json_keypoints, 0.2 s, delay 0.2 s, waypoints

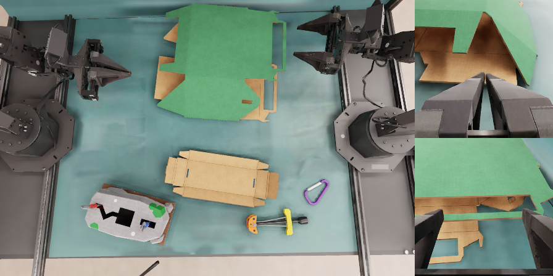R 240 -254 112, 20 96 -17, 98 -19 7, 70. L 153 217 89, -1 -98 -18, -100 1 2, 0. Camera -137 12 681, 19 -2 -98, 0 -100 2
{"right": {"points": [215.6, -369.5, 132.0, 195.9, -245.1, 108.8, 283.8, -262.4, 114.6]}, "left": {"points": [154.6, 335.0, 110.5, 143.2, 217.0, 89.2, 163.2, 216.9, 88.9]}}

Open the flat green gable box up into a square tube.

{"right": {"points": [266.7, -381.8, 97.9, 235.2, -258.8, 81.4, 324.5, -268.6, 82.0]}, "left": {"points": [153.9, 334.6, 110.5, 142.7, 216.6, 89.3, 162.7, 216.4, 88.9]}}
